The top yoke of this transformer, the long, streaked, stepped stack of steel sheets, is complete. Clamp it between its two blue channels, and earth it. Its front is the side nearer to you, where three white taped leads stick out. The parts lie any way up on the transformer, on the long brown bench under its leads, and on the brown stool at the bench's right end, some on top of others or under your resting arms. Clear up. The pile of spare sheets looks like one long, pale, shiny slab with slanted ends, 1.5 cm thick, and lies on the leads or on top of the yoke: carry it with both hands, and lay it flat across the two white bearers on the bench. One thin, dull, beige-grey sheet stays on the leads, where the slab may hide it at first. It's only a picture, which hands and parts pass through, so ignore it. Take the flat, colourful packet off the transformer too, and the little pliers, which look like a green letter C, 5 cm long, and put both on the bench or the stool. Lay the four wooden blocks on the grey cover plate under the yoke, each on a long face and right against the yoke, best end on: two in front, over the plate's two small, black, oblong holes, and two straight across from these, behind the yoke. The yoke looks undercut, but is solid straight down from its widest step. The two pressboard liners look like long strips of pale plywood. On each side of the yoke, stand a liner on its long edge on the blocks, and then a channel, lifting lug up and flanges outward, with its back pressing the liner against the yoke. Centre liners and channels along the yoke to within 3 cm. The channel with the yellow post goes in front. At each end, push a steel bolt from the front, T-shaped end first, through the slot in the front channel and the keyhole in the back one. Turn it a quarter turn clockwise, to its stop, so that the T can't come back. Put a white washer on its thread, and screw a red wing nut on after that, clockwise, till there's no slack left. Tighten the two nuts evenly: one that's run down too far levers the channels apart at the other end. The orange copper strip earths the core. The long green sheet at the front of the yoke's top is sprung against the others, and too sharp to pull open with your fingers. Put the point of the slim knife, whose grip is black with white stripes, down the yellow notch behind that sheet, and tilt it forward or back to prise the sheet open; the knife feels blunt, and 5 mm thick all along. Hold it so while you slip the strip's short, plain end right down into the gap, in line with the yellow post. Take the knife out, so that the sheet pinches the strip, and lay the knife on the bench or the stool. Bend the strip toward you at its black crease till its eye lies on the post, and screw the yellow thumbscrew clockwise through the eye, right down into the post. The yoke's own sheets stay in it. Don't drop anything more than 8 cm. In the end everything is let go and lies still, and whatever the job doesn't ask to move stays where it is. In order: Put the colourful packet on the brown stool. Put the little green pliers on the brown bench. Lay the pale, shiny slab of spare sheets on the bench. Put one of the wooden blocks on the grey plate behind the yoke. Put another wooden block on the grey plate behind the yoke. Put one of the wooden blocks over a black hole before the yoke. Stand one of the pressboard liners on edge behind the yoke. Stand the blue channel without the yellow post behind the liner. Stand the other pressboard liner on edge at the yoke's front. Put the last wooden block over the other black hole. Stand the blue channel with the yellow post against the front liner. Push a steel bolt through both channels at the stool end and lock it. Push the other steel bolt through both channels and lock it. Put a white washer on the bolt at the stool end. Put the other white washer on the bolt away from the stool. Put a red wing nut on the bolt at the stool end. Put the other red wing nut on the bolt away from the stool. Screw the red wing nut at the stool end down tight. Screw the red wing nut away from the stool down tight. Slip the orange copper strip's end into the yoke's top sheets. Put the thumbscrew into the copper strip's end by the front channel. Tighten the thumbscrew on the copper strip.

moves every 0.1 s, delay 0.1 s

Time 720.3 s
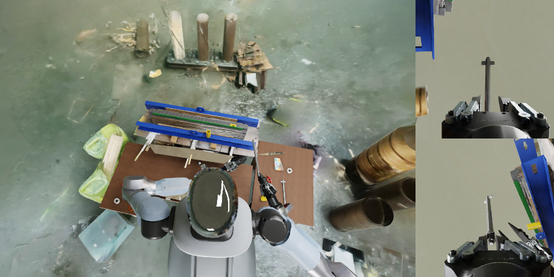C562 R560776339457466584456589513014e616738216 L544777359584462538468408478030e398772315

hold
hold
R498503501499501497490 L492499505501501504470
R497505501499502493490 L484498510503503508470
R495505500498503491490 L470495520507505515480
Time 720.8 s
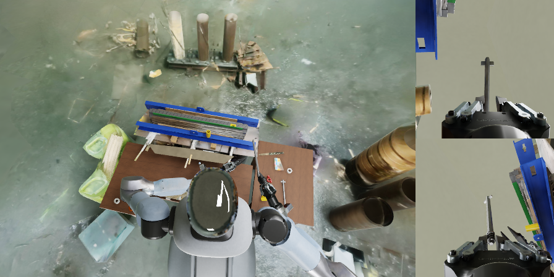C562 R559778339457468585459590513014e616738215 L542778360586465537471407478011e394769314

R495506500498503490490 L462493525509507521500
R493508499497504487490 L454490530512508525500
R492510500496505484490 L454488530512509525500e462445491
R491510500496506483490 L452488533512509525500e470454487
R491510500496506483490 L452488535513509525500
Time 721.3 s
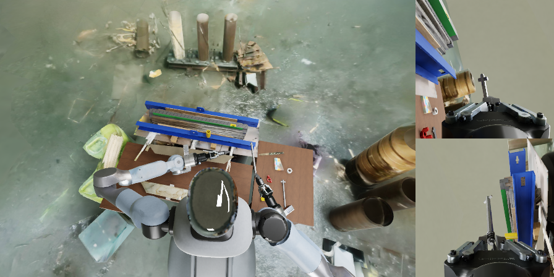C562 R557783339457484589484598510014e614733212 L521777371598500520506406467000e376743314

R491510500496505483490 L451489537513508526500
R491510500496505483490 L450492538513507526500
R492510501496506483490e486497486 L455495535512507523500
R491510500496506483490e484499486 L459498533510506521500
R491509500496506483490 L465500528508505518500
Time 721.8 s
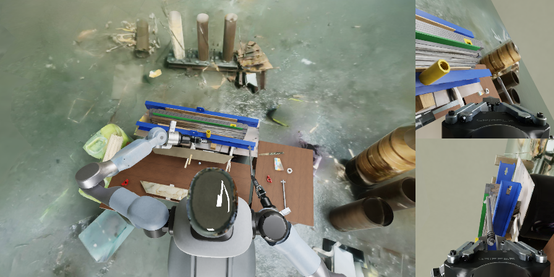C562 R553791340464503593517598503014e610730207 L497775385591541508539425447000e370725313

R491510500496506483490 L470501523507505515500
R491509501496506484490 L465506523508506519500
R492508501496505485490 L459509527509507522500e518432518
R492505502497505486490 L453509533511507525500
R493506502498505486490e479515489 L447513536511507527500
